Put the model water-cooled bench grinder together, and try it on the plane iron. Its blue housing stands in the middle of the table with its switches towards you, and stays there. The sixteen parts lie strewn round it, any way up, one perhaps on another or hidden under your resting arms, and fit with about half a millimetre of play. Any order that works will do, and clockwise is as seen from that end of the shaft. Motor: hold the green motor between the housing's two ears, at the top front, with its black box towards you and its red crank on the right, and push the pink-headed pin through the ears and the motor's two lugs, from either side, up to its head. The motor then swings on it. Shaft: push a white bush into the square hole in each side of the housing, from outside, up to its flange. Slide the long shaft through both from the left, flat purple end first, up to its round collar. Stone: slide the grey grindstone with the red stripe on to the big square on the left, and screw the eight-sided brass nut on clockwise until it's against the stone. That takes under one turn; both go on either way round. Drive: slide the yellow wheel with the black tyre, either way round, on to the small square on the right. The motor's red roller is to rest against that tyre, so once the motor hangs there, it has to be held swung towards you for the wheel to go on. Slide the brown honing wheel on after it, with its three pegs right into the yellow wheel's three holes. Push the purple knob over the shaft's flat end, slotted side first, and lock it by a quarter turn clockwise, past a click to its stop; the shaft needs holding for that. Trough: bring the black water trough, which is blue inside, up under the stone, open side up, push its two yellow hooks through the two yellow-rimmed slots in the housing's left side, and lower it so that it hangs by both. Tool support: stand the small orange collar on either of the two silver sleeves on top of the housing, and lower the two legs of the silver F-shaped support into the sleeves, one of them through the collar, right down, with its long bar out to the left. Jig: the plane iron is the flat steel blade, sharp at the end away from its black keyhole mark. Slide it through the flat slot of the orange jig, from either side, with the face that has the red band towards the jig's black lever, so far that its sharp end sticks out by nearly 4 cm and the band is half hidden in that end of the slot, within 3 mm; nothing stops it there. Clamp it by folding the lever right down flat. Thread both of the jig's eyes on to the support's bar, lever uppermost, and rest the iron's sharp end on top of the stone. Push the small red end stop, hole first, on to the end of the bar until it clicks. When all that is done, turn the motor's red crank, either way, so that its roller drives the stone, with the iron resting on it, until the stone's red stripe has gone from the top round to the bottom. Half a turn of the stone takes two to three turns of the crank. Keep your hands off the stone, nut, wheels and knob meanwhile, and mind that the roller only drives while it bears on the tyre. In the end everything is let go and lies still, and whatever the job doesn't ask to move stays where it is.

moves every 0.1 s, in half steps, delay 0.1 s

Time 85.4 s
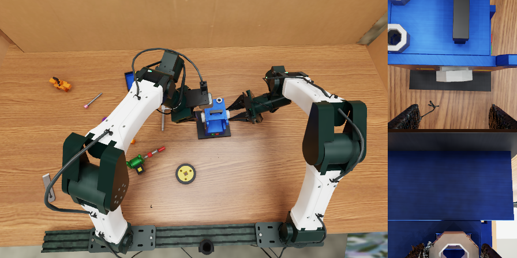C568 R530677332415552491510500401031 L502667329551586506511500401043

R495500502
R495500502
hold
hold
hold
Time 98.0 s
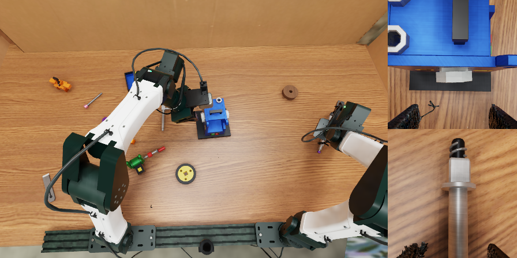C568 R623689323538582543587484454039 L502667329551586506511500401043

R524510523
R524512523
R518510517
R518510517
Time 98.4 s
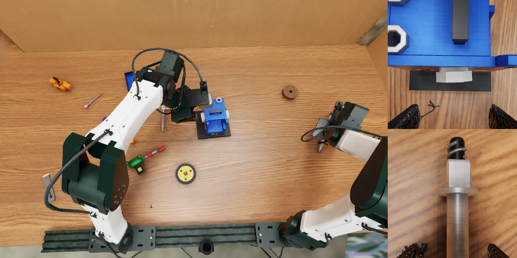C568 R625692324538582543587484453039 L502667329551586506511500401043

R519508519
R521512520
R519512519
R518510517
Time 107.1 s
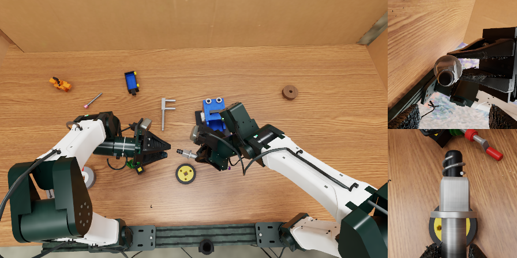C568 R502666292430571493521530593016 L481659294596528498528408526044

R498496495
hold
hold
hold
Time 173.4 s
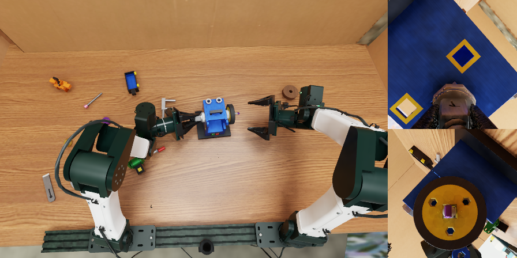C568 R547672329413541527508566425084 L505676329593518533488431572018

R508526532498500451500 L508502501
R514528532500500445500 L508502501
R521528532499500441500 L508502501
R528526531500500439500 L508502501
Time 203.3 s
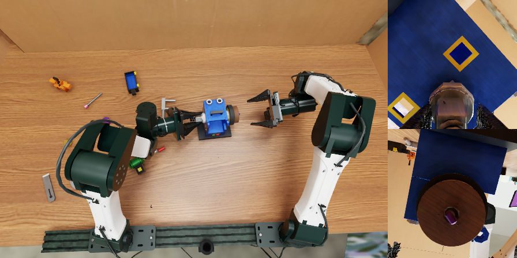C568 R548673332404526496511522403072 L506675328593517531489430571027

L498506506
L502508501497498501500
L507508498496502501500
L507508498
L505508498
L505508498
L505508498
L505508498
L505508498
L505508498
L505508498
L505508498
L505508498
L505508498
L505508498
L505508498
L505508498
L505508498
L492504497
L480500495500500500500
L467498491
L456498487
L450496487
L449498495499492504500
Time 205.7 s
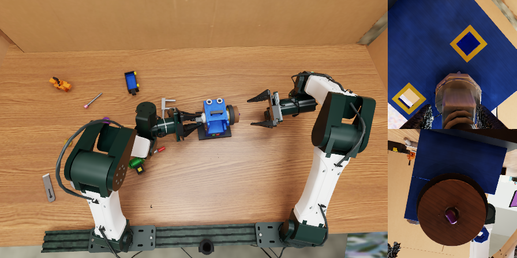C568 R548673332404526496511522403072 L506675326595516527492431572027

L449498500499490504500
L449500501501490503500
L447502501501488503500
L447502501499488504500
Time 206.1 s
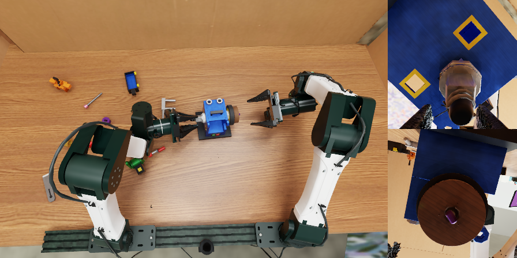C568 R548673332404526496511522403072 L504674325596516524493431572027

L449500500501488504500
L449498501501488504500
L454502503501486504500
L461504503501486504500
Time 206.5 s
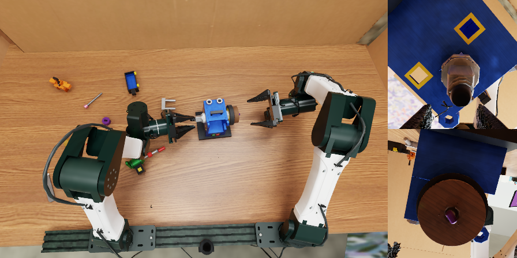C568 R548673332404526496511522403072 L501673324596516524493431572027

L465506505501486504500
L464504507501486503500
L464504507501486503500
L464504507499486504500
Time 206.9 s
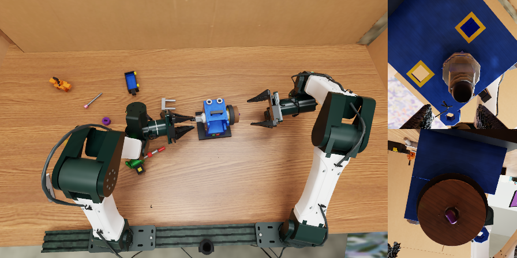C568 R548673332404526496511522403072 L500673323596516525493431572027

L472504507501490504500
L485500507501492503500
L492504506
L495506502
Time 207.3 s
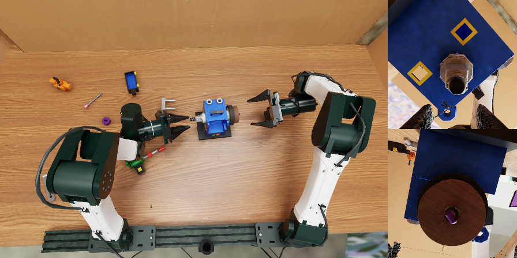C568 R548673332404526496511522403072 L496673324594517528491431572027

L497502503
hold
hold
hold
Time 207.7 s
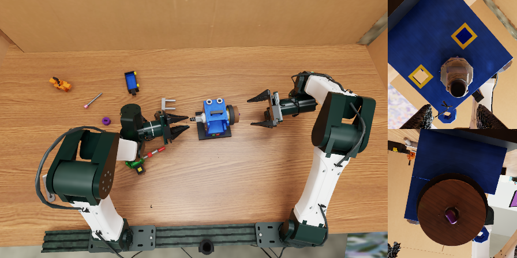C568 R548673332404526496511522403072 L496674324594518530490431572027

hold
L499490502
L499480504
L492470512505498504500
L486462523512494508500
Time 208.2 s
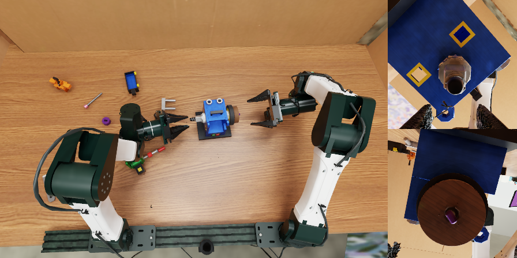C568 R548673332404526496511522403072 L495673324594518530490432572027

L475470542525490519505
L467476559535488527505
L457490570543486534505
L450498572548486540500
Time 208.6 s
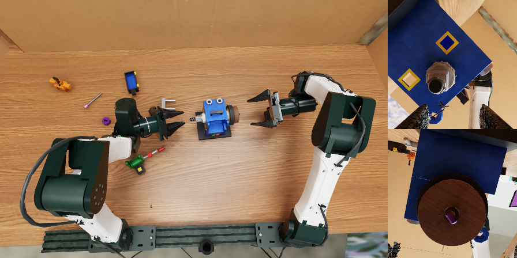C568 R548673332404526496511522403072 L491671328590525536492428569032

L445506568546488543500
L443508567545490547500
L441508562544494551500
L439508560541496552500
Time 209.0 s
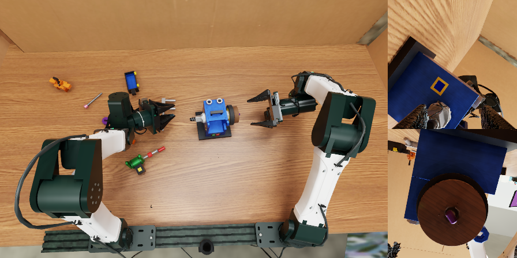C568 R548673332404526496511522403072 L482674336581536547504418557034

L437510554541500554506
L434510551538502555506
L431512546533506558505
L431514542530508559500
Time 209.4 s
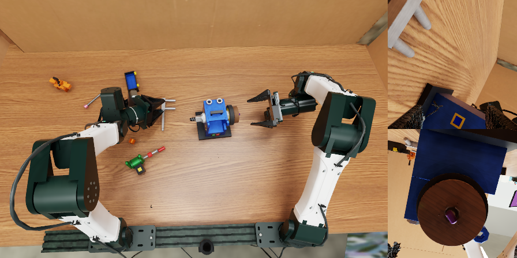C568 R548673332404526496511522403072 L473677342571546553521414547039

L430514537528510560500
L429516533524512559500
L429516528520516560500
L426516525518518559500
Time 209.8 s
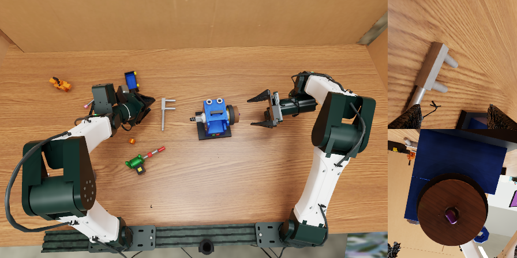C568 R548673332404526496511522403072 L462680345558559556545419538041

L426516519515522560506
L428520513511524559506
L427520509508526558500
L428518505504528556500
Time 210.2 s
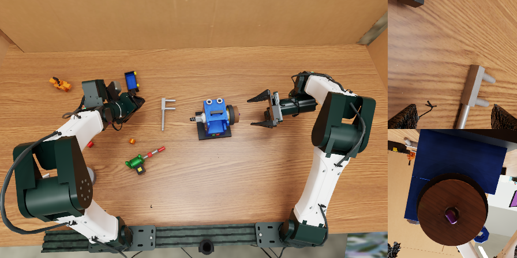C568 R548673332404526496511522403072 L449682345543572555571436529046

L428518501500530555500
L427518498498532554500
L428518494496534554500
L430516489493536552500
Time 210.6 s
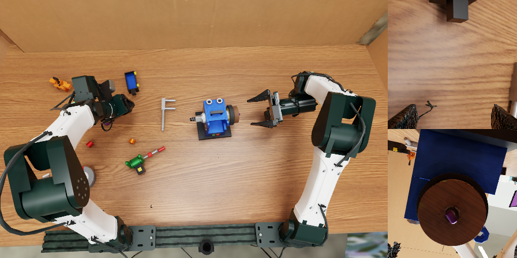C568 R548673332404526496510522403072 L440683343531581550586453521046

L431514485489540549500
L432512483488542547500
L436508484489540543500
L444508483490538537500
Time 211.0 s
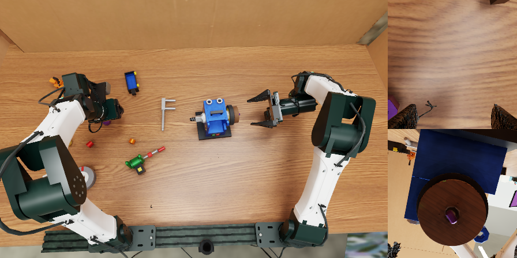C568 R548673332404526496510522403072 L429683339519589541597475508046

L454506486490534530500
L470506496493524521500
L475506500492520516500
L478506497491518514500
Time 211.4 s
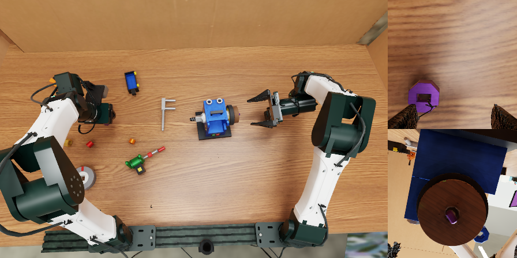C568 R548673332404526496510522403072 L422683335511593534599491493046

L478506497491516514500
L480506497492516512500
L482506498492514510500
L481506500492514510500
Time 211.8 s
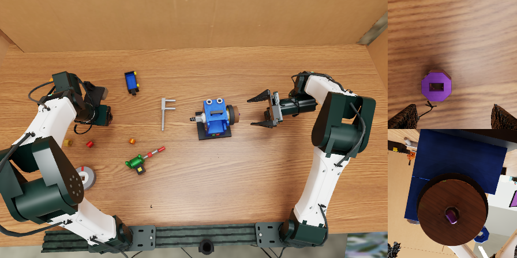C568 R548673332404526496510522403072 L420683333508595530599496487046

L482506498490514509500
L485506501494512506500
L490508505494508504500
L494508506495506502500
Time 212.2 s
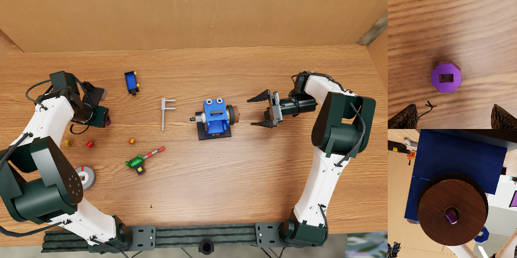C568 R548673332404526496510522403072 L417682331505596528598500482046

L497508508
L497508508
L499510508
L500508506
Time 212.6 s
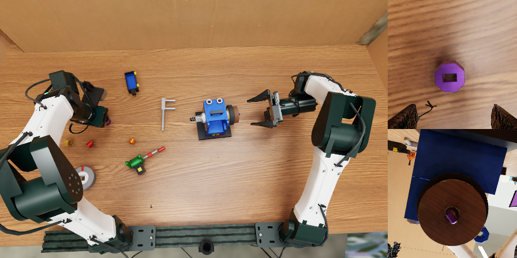C568 R548673332404526496510522403072 L417683332504596527598501480046

L501504504
hold
hold
hold
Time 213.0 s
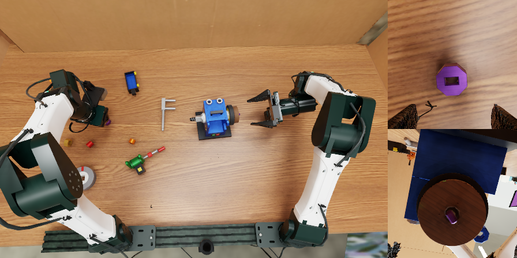C568 R548673332404526496510522403072 L416683332505597526598501480046

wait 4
L503514503501496498500
L504526508501494496500
L503538510503490497500
L504546506501488496500
L508538494498490495500
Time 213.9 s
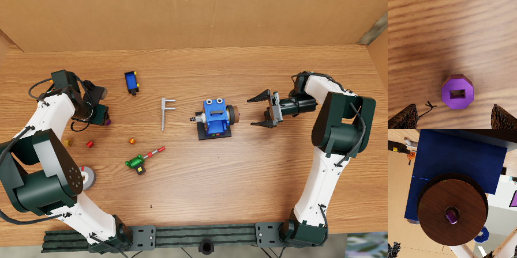C568 R548673332404526496510522403072 L415686335504596528598502482046

L510542489494492494500
L511538493496494494500
L511538493497496497500
L511532491
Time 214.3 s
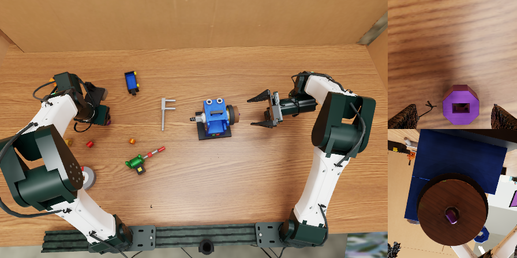C568 R548673332404526496510522403072 L415689336504596528599501485046

L512530489
L511530491
L512534489
L512536489
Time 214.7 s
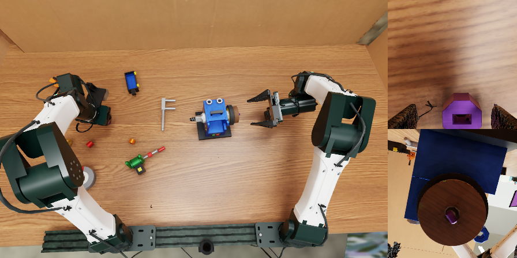C568 R548673332404526496510522403072 L415692337504596529599501485046

L513532487
L511524487
L511520487
L511518487
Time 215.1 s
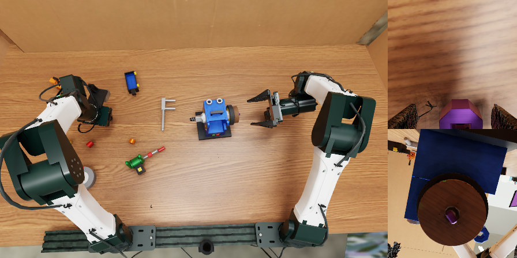C568 R548673332404526496510522403072 L415694337504596528599500485046

L511518487
L511518487
L508512490
L504506495
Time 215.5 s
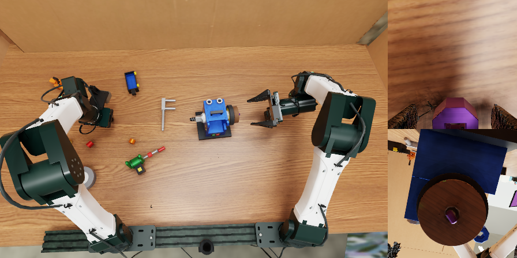C568 R548673332404526496510522403072 L416696336504596527599500485046

L501504496
L501502498
hold
hold
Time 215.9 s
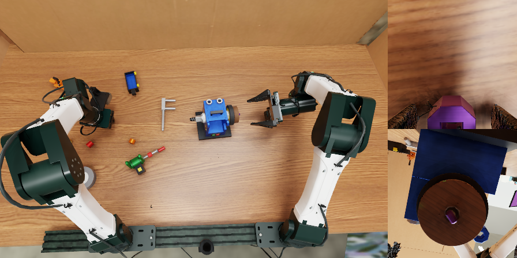C568 R548673332404526496510522403072 L417697335504596527599499486046

hold
L500498500500500500460
L500498500500500500460
L499498502500500500473
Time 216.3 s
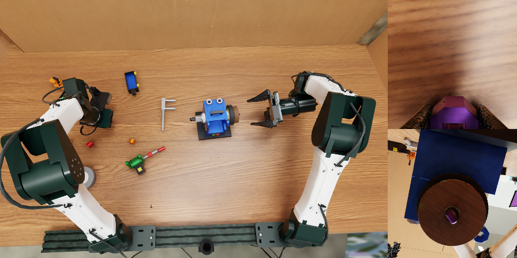C568 R548673332404526496510522403072 L417697335504596527599499486027

L499498502500500500473
L500498500500500500473
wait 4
R494492498503498499500 L500492500
R490486499507498498500 L499486502
R487466495516496497495 L506472506504500499490
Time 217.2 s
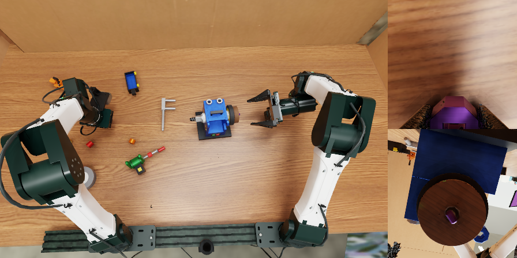C568 R548673332404526496510522403072 L417697335505596526599499486028

R483444494525496494495 L509456516508500501490
R479416487538496494494 L531444534519500500490
R472398482545496492500 L548430552529500502490
R474420483534496495500 L538434549527500501490
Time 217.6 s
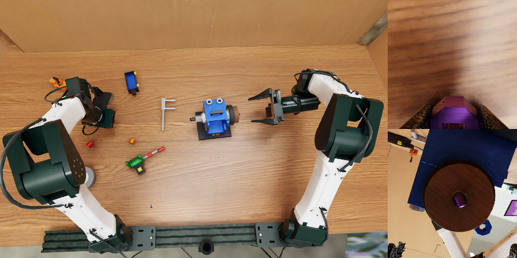C568 R547667332404529499512535407066 L420695337505596527599499485028

R475432481527496496500 L545442541528498497490
R478444478524496498500 L553454542529498495490
R477438475527496496500 L567454544532500492490
R476428473533496497494 L579448542533502490490
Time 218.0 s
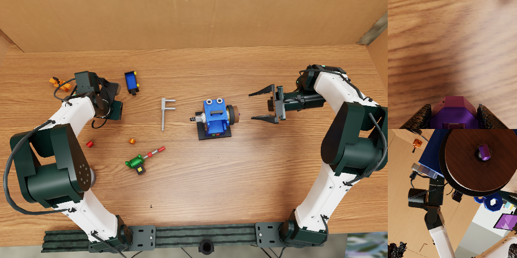C568 R545657331405532502514548413065 L428690345504591541599502485028

R474426470533496497494 L578444537534502488490
R473430467533496497500 L579444536534500486490
R479450474522498499500 L554452523525500488490
R478452471522498499500 L556452515522500486490
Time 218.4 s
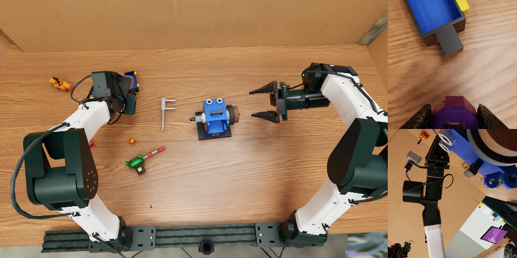C568 R543648328406534507517562424059 L441686352509583555598501482028

R479450468523498500500 L564446518526502486490
R475440462528496499500 L577438522531504483490
R479448469522496499500 L559446514524504487490
R479452468523496500500 L557446507520504484490
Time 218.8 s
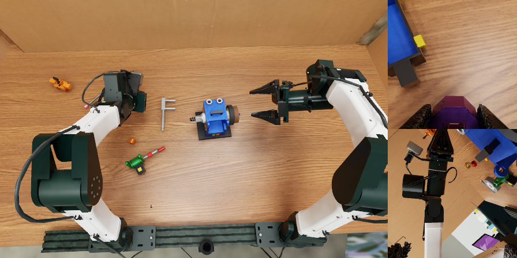C568 R541641325407534511518571432059 L451682355514576564598498481028

R479458463525496500500 L563442507525504483490
R477450456528496499500 L578432508530506481490
R478456465522496499500 L561442502522506484490
R481460468519496500500 L556444496519506481490
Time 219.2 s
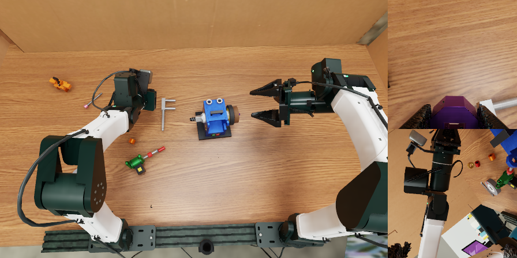C568 R539636321407534514519578441059 L460678357520568571597494478028

R483470469516496501500 L561440494522506480490
R481468464521496501500 L577430492527508477490
R483470469516496501500 L560440493519508481490
R484474471512496502500 L555442487517508481490
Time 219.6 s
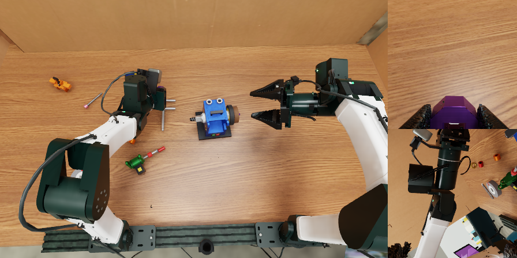C568 R538631318407533517521583449059 L470673357528558576596489474028

R486484478508496501500 L560438485520508479490
R486486478510496501500 L572428480525510477490
R488486481510496501500 L557438482519508481490
R489488482506496500500 L550440477515508480490
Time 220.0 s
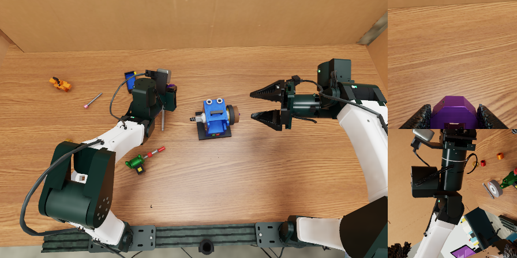C568 R537628316407532518521586453059 L482667355537547580593482467028

R491490484504496499500 L553438474518510479490
R491492484504496499500 L566428468522512474490
R490492486506496500500 L550440473515510480490
R492492487506496500500 L546442469513512479490
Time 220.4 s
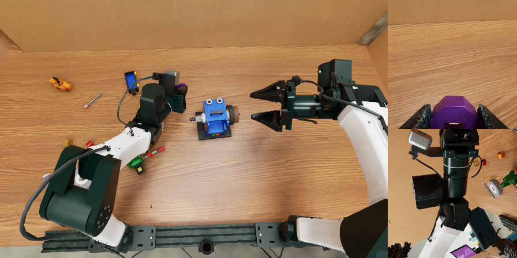C568 R537628316407532518521586453059 L491662353544538581590477462028

R493492489506498500500 L550434464517512476490
R494496492 L562426456520516473490
R498500495 L565426446518518472490
L559428444516518472490
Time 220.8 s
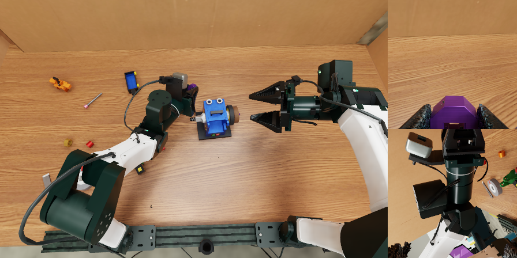C568 R536627314407532517522587456059 L501655347554525580583469454028

L556430443514516471490
L552428440514518471490
L549428437514518471490
L543430437514518471490
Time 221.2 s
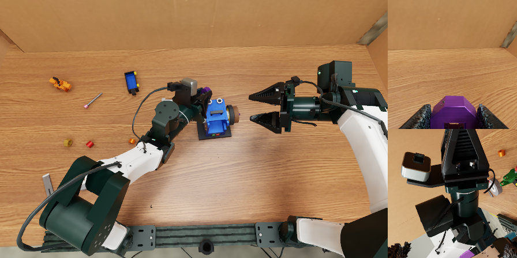C568 R536627314407532517522587456059 L511647339563511576574462444028

L540432431512520470490
L537436430510520472490
L531440435509520474490
L521448450508514482490
